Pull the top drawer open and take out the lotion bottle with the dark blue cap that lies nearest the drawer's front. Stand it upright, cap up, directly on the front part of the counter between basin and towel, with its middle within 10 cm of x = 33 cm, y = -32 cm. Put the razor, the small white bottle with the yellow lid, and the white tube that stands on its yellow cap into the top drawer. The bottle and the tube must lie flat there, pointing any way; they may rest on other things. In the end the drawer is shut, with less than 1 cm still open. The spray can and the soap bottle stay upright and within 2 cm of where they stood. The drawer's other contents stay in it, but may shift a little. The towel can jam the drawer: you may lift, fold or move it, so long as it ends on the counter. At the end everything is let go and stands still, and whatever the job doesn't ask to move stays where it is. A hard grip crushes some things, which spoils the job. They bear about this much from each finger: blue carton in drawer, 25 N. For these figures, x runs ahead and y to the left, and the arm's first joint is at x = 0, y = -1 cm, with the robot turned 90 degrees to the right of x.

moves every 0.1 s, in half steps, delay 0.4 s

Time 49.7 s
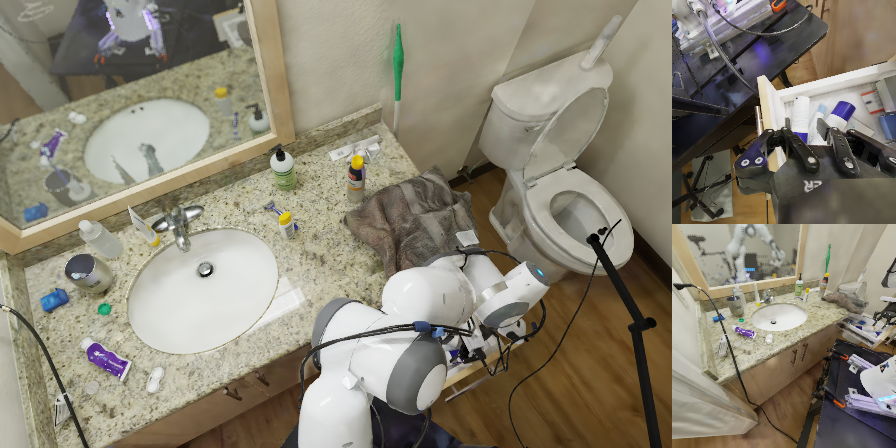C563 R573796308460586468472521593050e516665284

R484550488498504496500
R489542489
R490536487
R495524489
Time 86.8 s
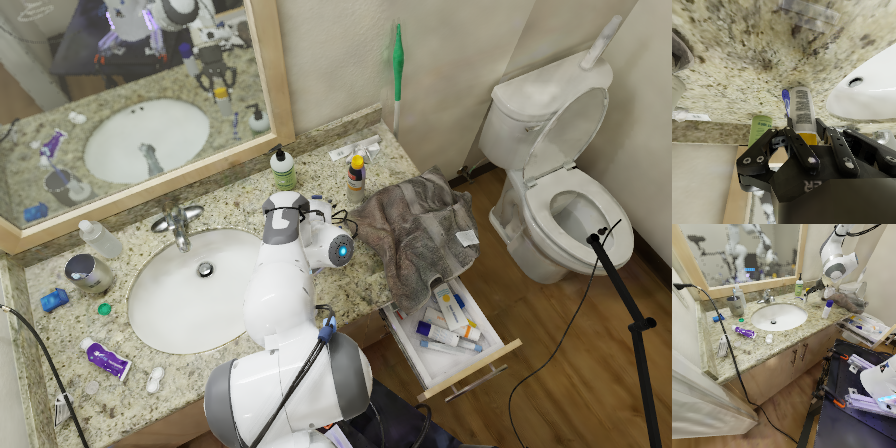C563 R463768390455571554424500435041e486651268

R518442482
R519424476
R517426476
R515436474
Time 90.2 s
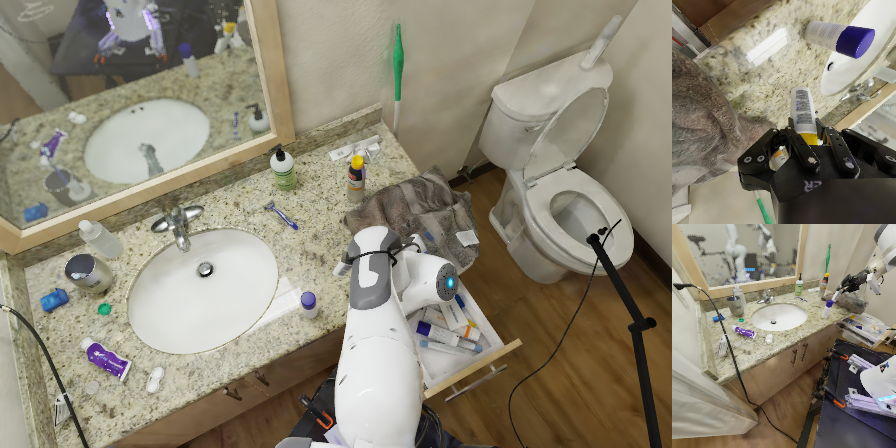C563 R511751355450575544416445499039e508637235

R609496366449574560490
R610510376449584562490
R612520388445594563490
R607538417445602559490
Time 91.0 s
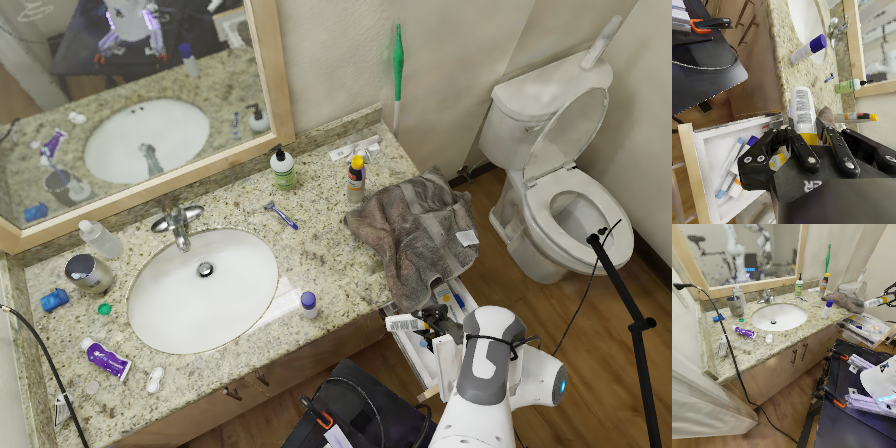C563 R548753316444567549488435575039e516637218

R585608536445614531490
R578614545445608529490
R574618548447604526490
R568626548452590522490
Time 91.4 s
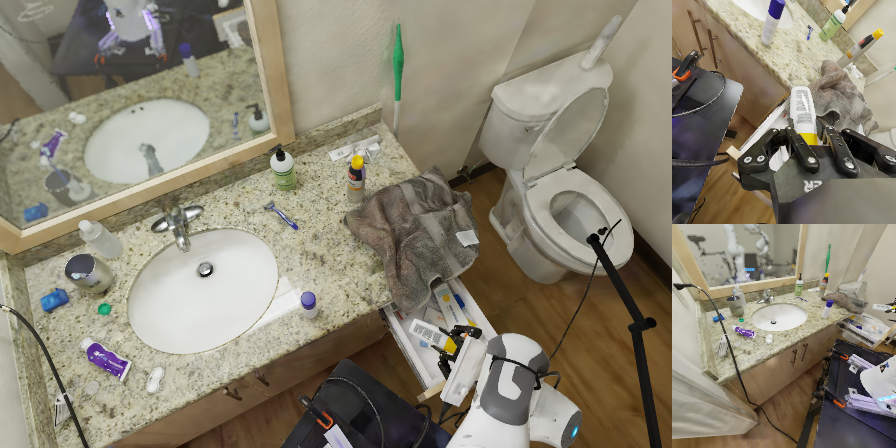C563 R560759310454567558540457581039e516637219

R566632547458580517490
R551638542469554510490
R536640536480532504490
R525624537490516501490
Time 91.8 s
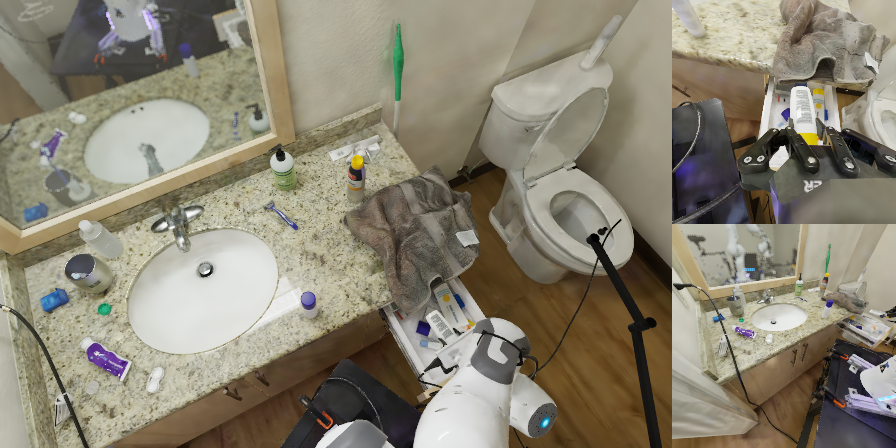C563 R570774315478578558587488549039e517638236

R515604541498508500490
R506576552508502499490
R499554561514500498490
R496540565516500500490
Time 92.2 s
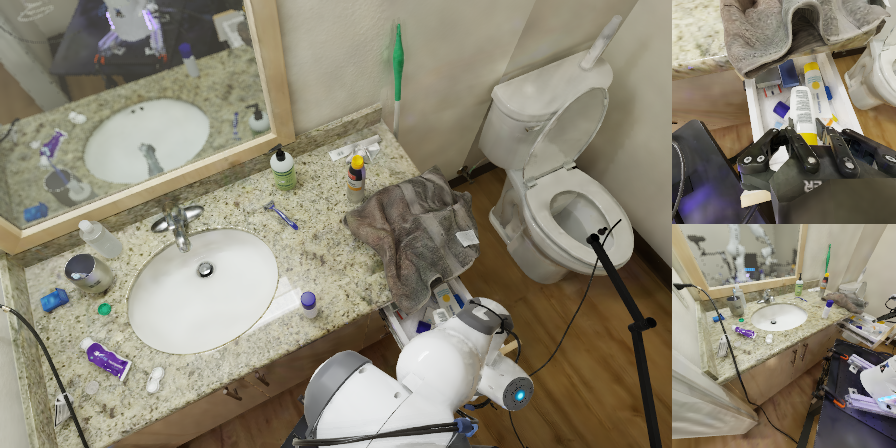C563 R574789320486584552597500525039e516644256

R492532567518500500490
R490530568518500500490
R488532568518498500490
R488534566518498500490
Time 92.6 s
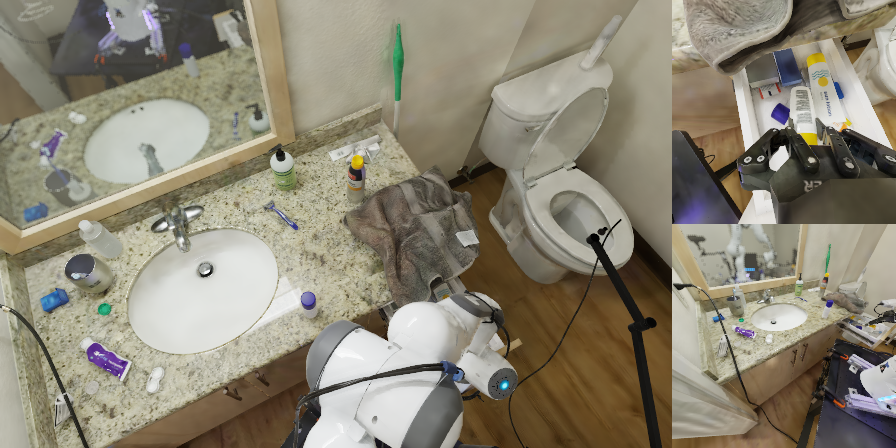C563 R572801326487585552598501522039e516652270

R488536566518498500490
R491536559518500500490
R494534553516500500490
R502528538512500499490
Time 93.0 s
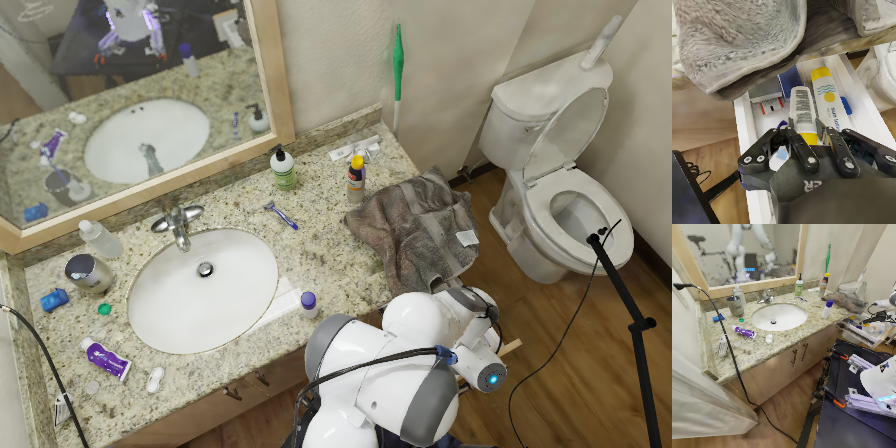C563 R568804334486581558598501522039e516655274

R509522525510500499490
R514516516508500497490
R514512513508500497490
R513512511506500497490
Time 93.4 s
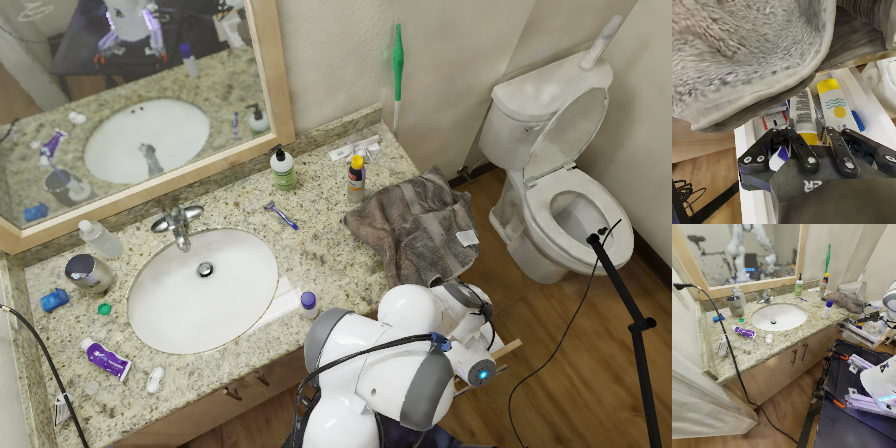C563 R564806341485577562598502522039e516659278

R512512513506500497490
R509512509
R507510507
R502508504
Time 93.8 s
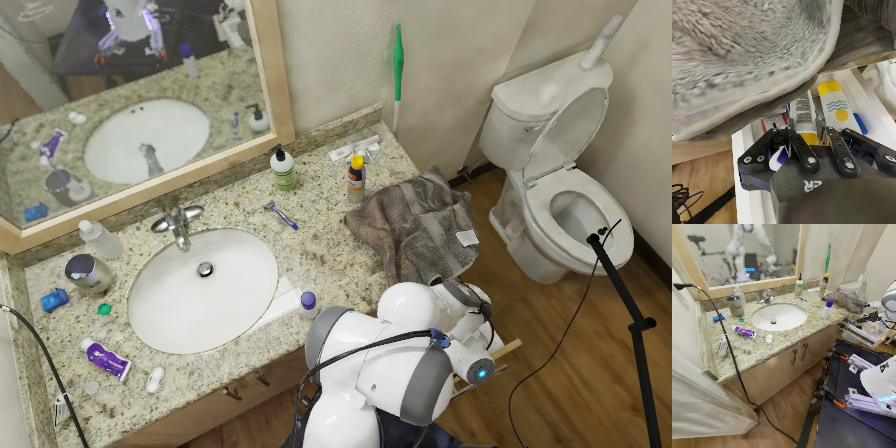C563 R564807343485576563598501522039e516660279

hold
hold
hold
R500496498
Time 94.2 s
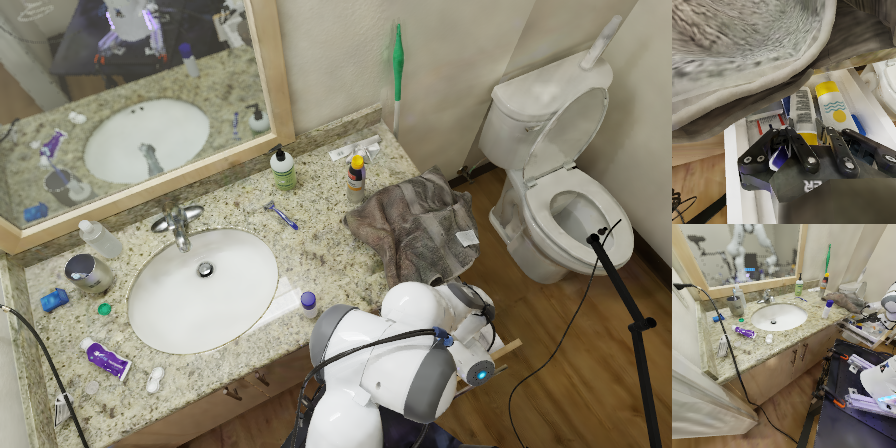C563 R566809344485575565598500522039e517661280

R500496498
R500496498
R500496498
R500496498
R500496498
R500496498
R500496498
R500496498
R500496498
R500496498
R498496498
R498496498
R498498498
R498498496
R496500496
R496500496
R496500496500500500515
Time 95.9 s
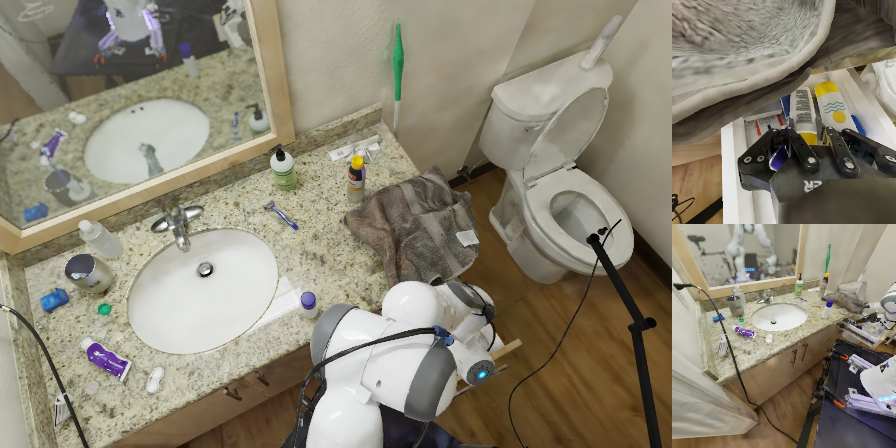C563 R566809344486575565598500522039e518662280

R498498496500500500515
R501478488500500500515
R504456481500500500508
R511420460502494502500
R516390444504490504500
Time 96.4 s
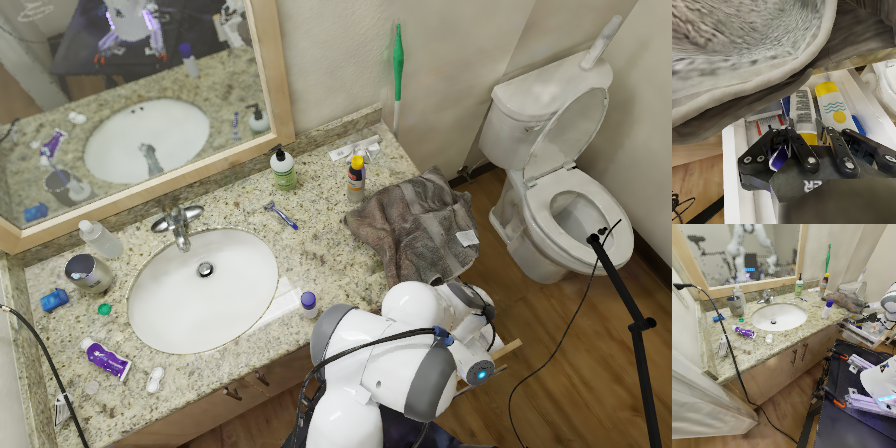C563 R566809344485575565598500522042e517661280

R528378426509478505500
R532376416515466506500
R521382423517458508482
R510392430517456508482
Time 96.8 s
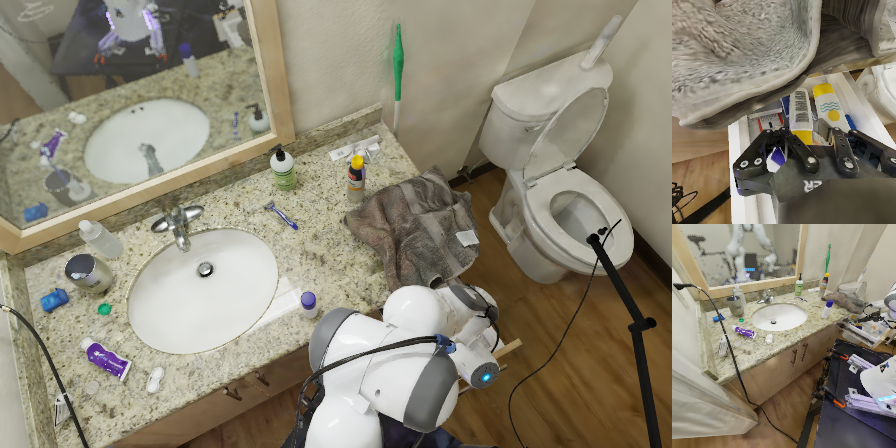C563 R567803341485575564597499524054e517657275

R471386461510454503485
R438380489506450497495
R402372522499452494500
R378366543497456492500
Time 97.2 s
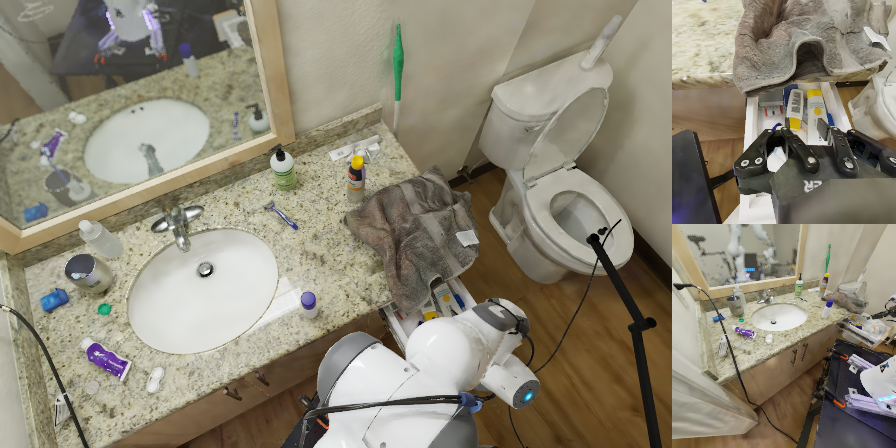C563 R572786330473572564591498541046e520648261

R366374558493464489500
R361386565490470485500
R358410573488478485500
R356430579486482484500
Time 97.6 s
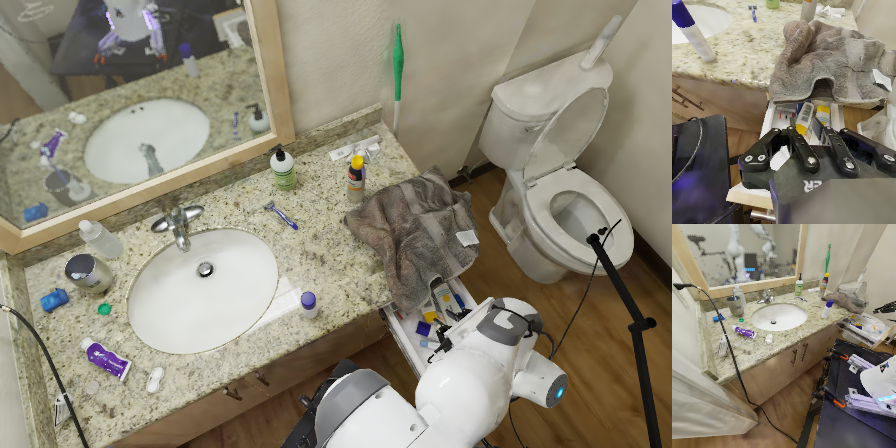C563 R564770327458571557578496563035e518641246

R359458587484488484500
R362480595482492484500
R365500604482496484500
R370512614482500482500
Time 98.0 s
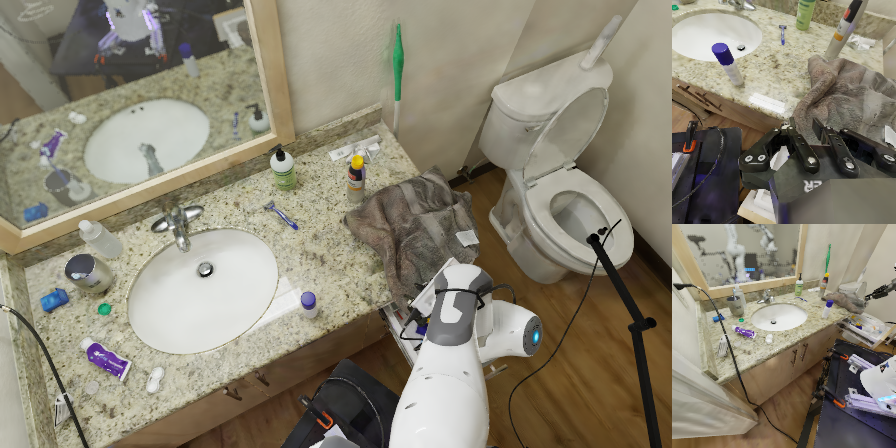C563 R543753338453575546565494576035e513637231

R376526623480502482500
R379540631480504482500
R381552639478506482500
R382562643478508482500
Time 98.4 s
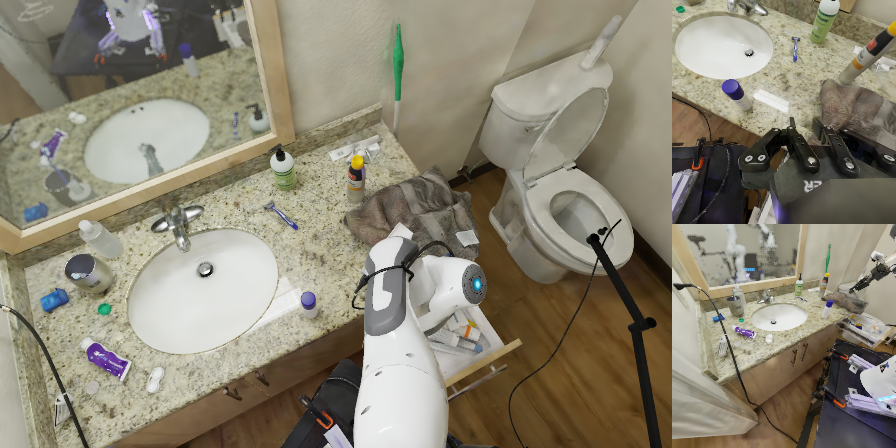C563 R519747350456581539560495580035e509636230

R380566647480510482500
R379568649480510484500
R384566643482510484500
R389564638482510486500
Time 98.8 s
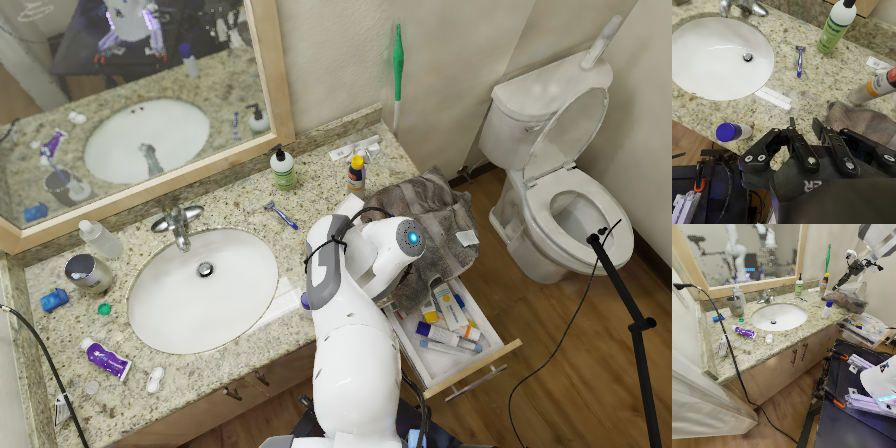C563 R498749365462587532560496580035e503638241

R405560620484508488500
R418556604485506490500
R441548583485504492500
R458540567487504493500
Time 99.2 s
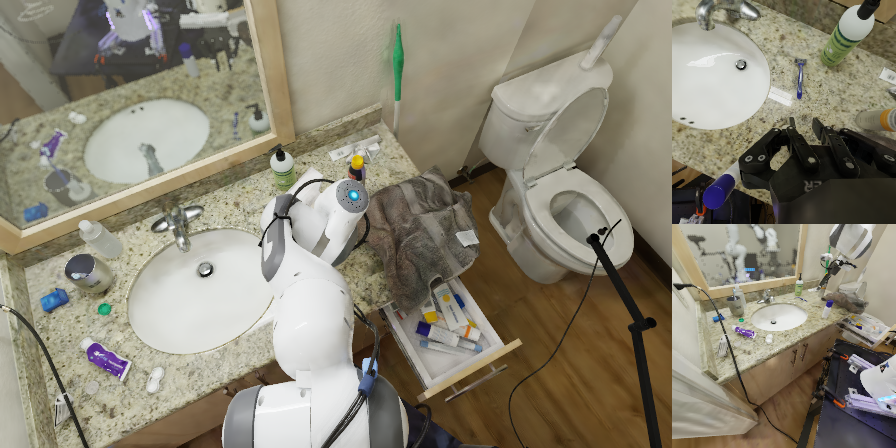C563 R479754381470591527562498578035e495644258

R477534547489504495500
R490528531492504497500
R498526520492502497500
R500524514492502497500
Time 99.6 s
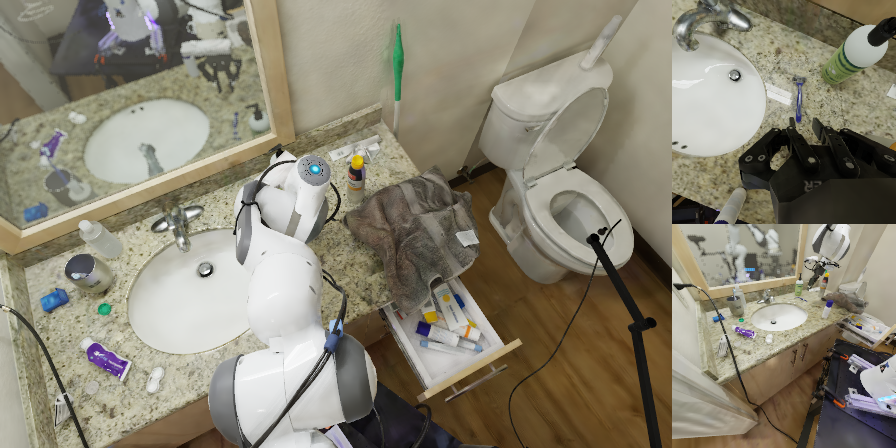C563 R466758394474594524564498577035e487652269

R499524510492502497500
R499524510492502497500
R497522510494500497500
R497518510
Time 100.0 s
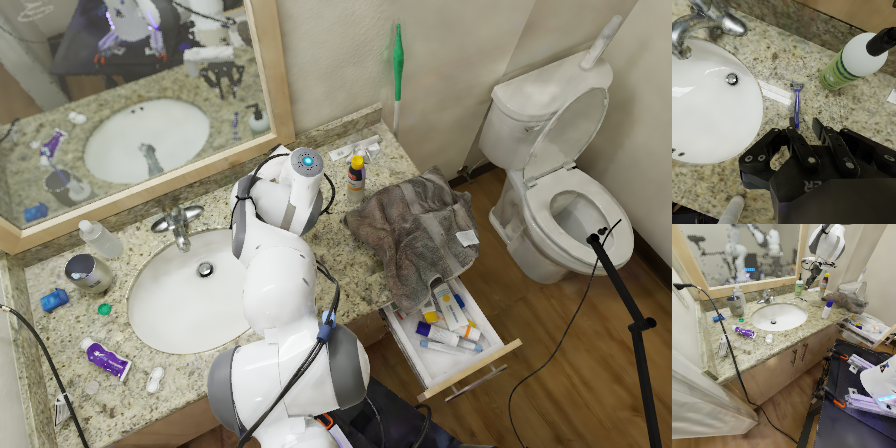C563 R464759397475594523565498576035e485655273

R499510508
hold
R500496500
R502492496
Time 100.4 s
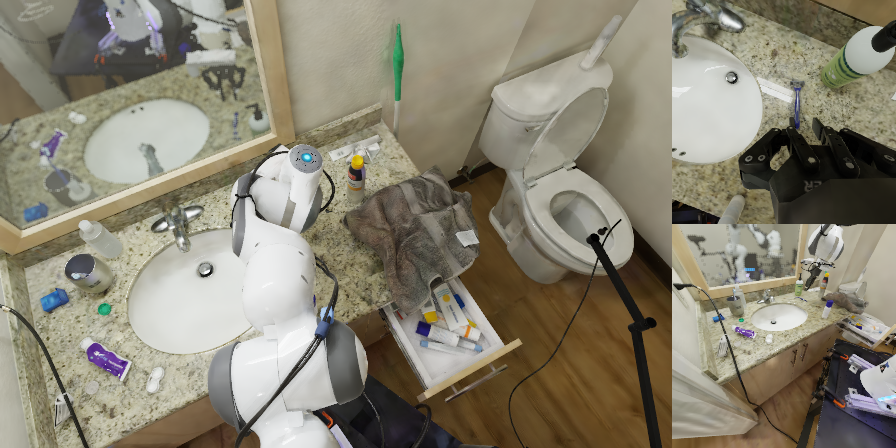C563 R464761398476595520565500576035e485656274

R501494494
R501496494
R499496492
R499496492
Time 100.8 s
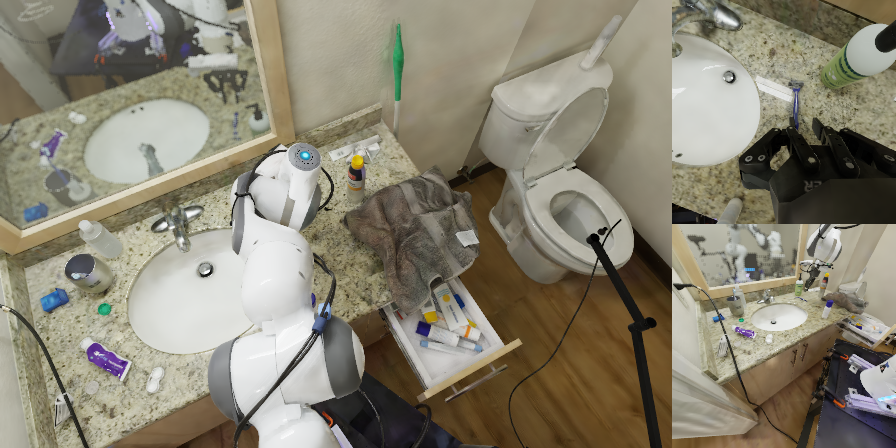C563 R464763399477595519565500576035e484658276

R499496492
R499496492
R499496492
R499498492
R501500494
R501502494
R502502496
hold
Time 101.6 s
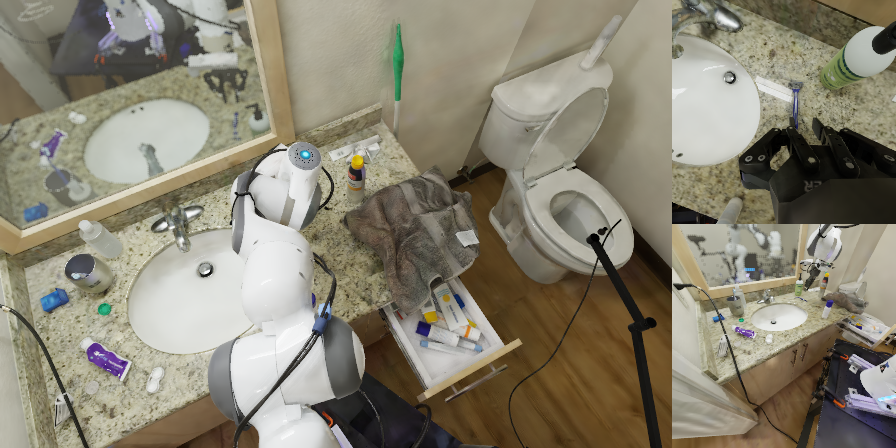C563 R464762399477595520565500576035e484658276

hold
hold
hold
R495518507
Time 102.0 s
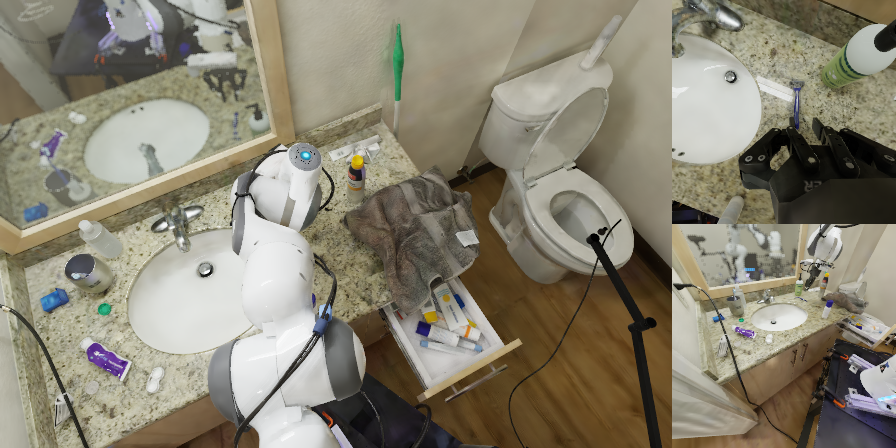C563 R464762398477595519565501576035e484657275

R491534509
R486558516502498502500
R483576524
R481582528
R482582532
R484574536504498502500
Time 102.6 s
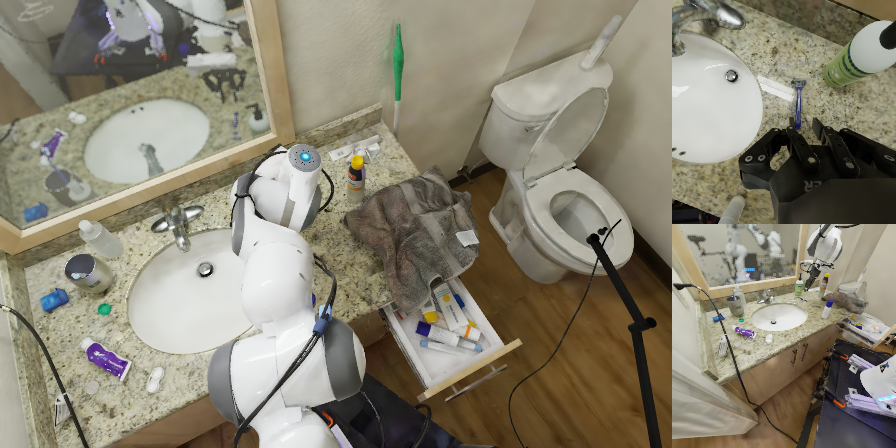C563 R463764397477596518565501576035e484658276

R485566540506496503500
R485554542506496503500
R487548542506498503500
R490534537505498505500
